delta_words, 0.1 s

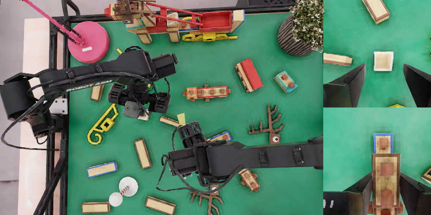R -3 772 -102, -25 96 -10, -39 -1 92, 31. L -166 762 31, -10 87 -49, -98 1 20, 49. Camera 822, -13 99 5, 99 13 0

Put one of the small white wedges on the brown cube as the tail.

R right 1 down 6 tipaway 0 close 14 L tipaway 0 open 1
